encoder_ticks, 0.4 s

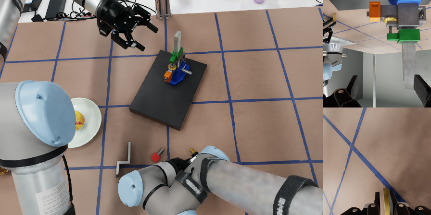R joints 136 -67 125 -130 -134 -158, 319 -111 21, 33 -63 -71, -39 59 -71, 17. L joints -89 -141 -42 -139 38 -33, 660 37 249, -47 -80 -39, 86 -51 0, 80. Camera 171 -20 808, 41 4 -91, -2 -100 -5
3595,1281,3472,566,524,247,17,1033,444,1571,467,2481,1676,80

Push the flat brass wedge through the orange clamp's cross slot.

3617,1262,3444,633,530,277,17,1033,444,1571,467,2481,1676,80
